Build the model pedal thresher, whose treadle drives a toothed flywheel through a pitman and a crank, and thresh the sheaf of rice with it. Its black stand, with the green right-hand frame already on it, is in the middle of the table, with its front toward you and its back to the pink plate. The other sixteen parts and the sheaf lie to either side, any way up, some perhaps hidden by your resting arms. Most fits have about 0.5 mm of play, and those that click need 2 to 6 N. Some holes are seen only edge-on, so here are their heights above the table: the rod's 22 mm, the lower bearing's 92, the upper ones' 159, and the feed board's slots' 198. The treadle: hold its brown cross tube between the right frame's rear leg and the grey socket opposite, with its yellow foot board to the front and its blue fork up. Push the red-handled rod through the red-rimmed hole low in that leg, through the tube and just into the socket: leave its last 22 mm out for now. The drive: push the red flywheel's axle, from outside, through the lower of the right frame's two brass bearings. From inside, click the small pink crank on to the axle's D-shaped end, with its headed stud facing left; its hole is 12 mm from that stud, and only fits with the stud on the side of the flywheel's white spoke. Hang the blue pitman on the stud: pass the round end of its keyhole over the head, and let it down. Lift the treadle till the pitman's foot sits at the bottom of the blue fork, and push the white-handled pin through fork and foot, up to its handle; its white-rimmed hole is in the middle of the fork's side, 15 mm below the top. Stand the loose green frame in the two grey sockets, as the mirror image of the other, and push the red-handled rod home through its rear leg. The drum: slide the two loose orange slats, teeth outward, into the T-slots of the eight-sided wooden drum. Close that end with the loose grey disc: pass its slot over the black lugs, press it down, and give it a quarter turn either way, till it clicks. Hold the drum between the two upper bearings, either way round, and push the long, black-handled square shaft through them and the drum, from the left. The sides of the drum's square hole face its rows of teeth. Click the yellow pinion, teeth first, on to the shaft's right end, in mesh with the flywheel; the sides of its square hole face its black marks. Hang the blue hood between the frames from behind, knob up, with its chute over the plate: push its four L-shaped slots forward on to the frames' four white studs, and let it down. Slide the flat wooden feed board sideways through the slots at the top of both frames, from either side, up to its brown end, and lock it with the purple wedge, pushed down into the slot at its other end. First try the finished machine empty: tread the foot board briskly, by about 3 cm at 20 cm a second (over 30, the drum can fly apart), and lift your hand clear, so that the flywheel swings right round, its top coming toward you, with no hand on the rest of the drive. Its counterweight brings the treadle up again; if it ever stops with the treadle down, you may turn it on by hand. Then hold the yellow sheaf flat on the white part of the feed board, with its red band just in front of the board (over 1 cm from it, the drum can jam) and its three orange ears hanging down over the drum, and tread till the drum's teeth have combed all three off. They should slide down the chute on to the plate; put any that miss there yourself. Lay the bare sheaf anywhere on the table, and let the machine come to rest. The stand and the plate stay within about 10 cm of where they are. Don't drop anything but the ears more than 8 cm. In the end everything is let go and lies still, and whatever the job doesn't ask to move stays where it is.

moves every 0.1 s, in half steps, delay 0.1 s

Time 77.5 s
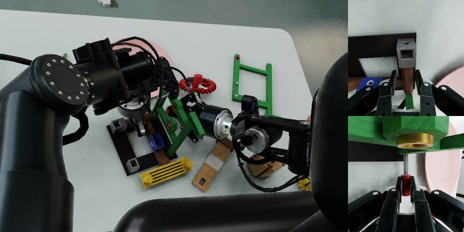C558 R557706368446567551471429564015e638628311 L534707357521597513538504408036e487606311

L491458495
L490446497
L488448496
L486474498503500492512
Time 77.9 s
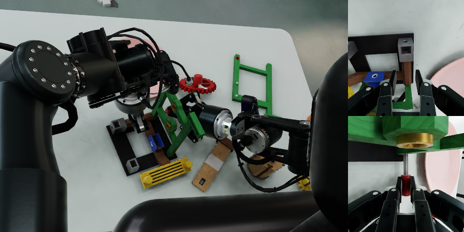C558 R556706368446568551471429564015e638628311 L532698356521597512538504408036e482601311

L482500500504500484512
L458508494505498478507
L443502492505498475500
L454500494502496484500
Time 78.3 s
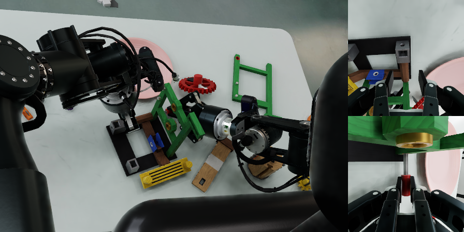C558 R556706368446568550471429564015e638628311 L526698356535592517538503408047e472600308

L474512486502496486500
L491520479507498479500
L492530483504496486500e468536480
L503530492499498494500
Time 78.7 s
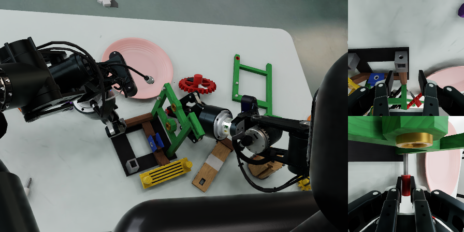C558 R556706368446568550471429564015e638628311 L522701353544588521540501409047e463603305

L514522500
L512520500
L510514499500500498500
L508512501
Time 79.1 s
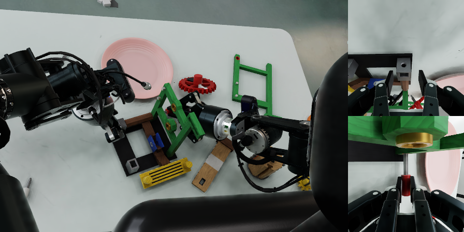C558 R556706368446568550471429564015e638628311 L524705353545587520541500409047e464607304

L508514503
L510514501
L510512501
L506508501500500500462
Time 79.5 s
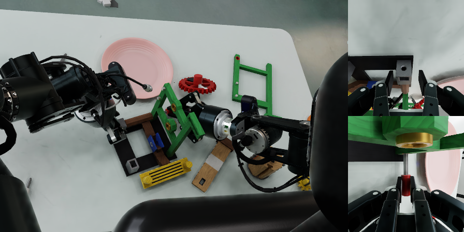C558 R556706368446568550471429564015e638628311 L525707354545587521541500409047e465609304

L502504498500500500462
L500502498500500500474
L500500502502500500485
L500500502502500500485
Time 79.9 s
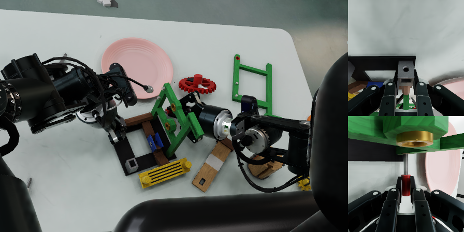C558 R556706368446568550471429564015e638628311 L525708354545587521541500409025e466610305

L500500502500500500485
hold
hold
hold
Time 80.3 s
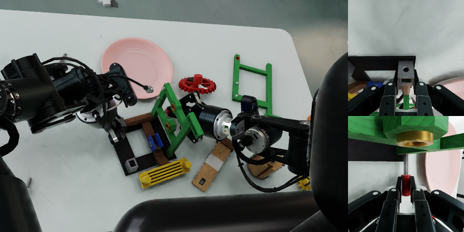C558 R556706368446568550471429564015e638628311 L525708354545587520541500409025e466610305

hold
R498500498
R493502495
R491502495
R487502492
R489502492
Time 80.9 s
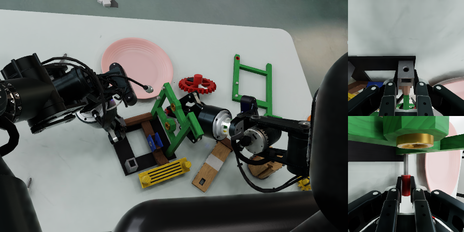C558 R556706368447568551471429564015e638629311 L525708354545587521541500409025e466610305

R489502490
R491502491
R491502491
R491502491
R491502491
R491502491
R491502491
R491502491
R491502491
R491502491
R491502491
R491502491
R497502496
R504502501
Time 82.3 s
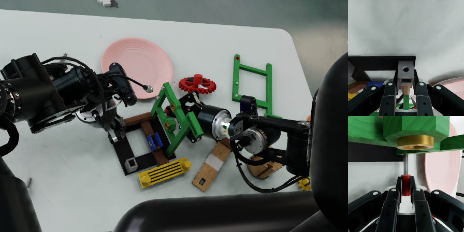C558 R556706368447568551471429564015e638629311 L525708354545587521541500409025e466610305

R504500499
R502498498
R500500500
hold
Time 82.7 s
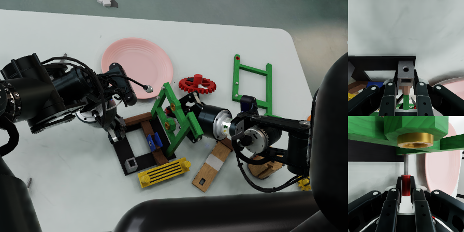C558 R556706368446568550471429564015e638628311 L525708354545587521541500409025e466610305

R500502502
R498504502
R498504500
R500504498
R501504496
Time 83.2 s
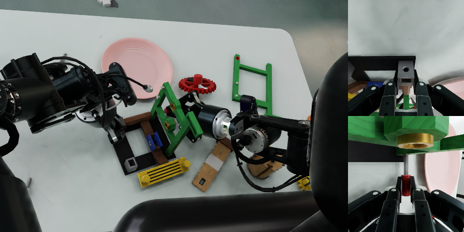C558 R556706368446567550471429564015e638629311 L525708354545587521541501409025e466610305

R501502494
R499500494
R499500496
R496500497
R496500499
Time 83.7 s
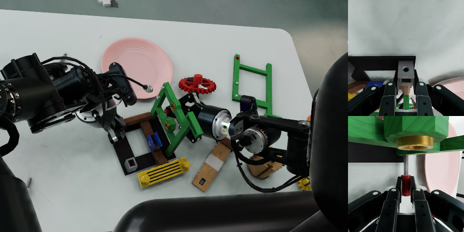C558 R556706368446568551471429564015e638629311 L525708354545587521541501409025e466610305

R496502499
R496504499
R496504497
R497504494
R497504492
R497502492
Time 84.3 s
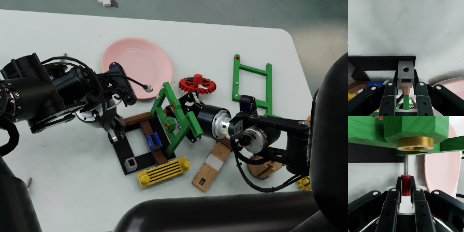C558 R555706368446567551471429564015e637629311 L525708354545587521541501409025e466610305

R495502493
R495502495
R495502495
R495502495
R495502495
R495502495
R495502493
R495502493
R495502495
R495502495
R495502493
R495502493
R495502495
R495502495
R495502493
R500502498
R504502501
R504504501
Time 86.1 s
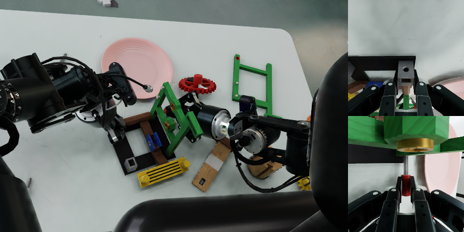C558 R555706368446567551471429564015e637629311 L525708354545587521541501409025e466610305

R502506500
R502506498
R503504496
R503502496
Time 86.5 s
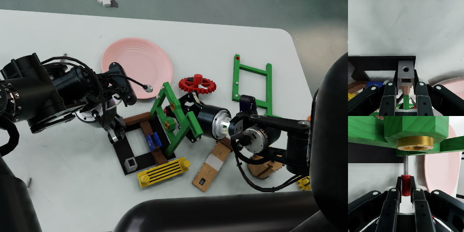C558 R555706368446567550471429564015e638629311 L525708354545587521541501409025e466610305

R503500494
R500500498
R498500500
R497500504
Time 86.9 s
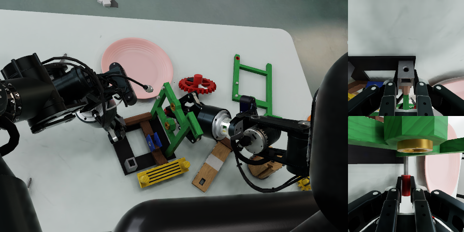C558 R555706368446568550471429564015e638629311 L525708354545587521541501409025e466610305

R497502504
R500504502
R500506500
R500506498
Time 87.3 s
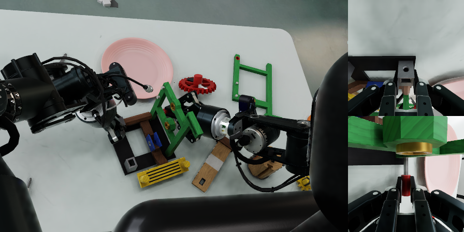C558 R555706368446567550471429564015e637629311 L525708354545587521541501409025e466610305

R501504494
R501502494
R501500494
R501500496
